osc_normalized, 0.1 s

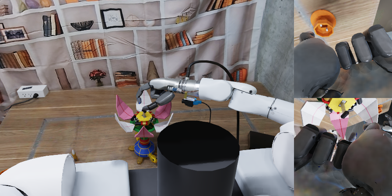R 481 21 275, -21 67 -71, -90 -42 -13, 23, tips -31 -156 226, -28 -184 226, -7 -148 128, 12 -151 122, 32 -151 116. L 390 565 93, 12 -22 -97, 88 48 0, 70, tips -51 130 234, -52 211 233, -12 147 136, 10 150 133, 29 151 125. Camera -204 71 813, 80 -8 -59, -10 -99 0

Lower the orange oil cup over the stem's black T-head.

[0.000, 0.000, 0.000, 0.000, 0.000, 0.000, 0.50, 0.000, 0.000, 0.000, 0.000, 0.000, 0.000, 0.000, 0.000, 0.000, 0.000, 0.000, 0.000, 0.000, 0.000, 0.000, -0.002, -0.004, -0.014, 0.000, 0.000, 0.000, -0.50, 0.000, 0.000, 0.000, 0.000, 0.000, 0.000, 0.000, 0.000, 0.000, 0.000, 0.000, 0.000, 0.000, 0.000, 0.000]
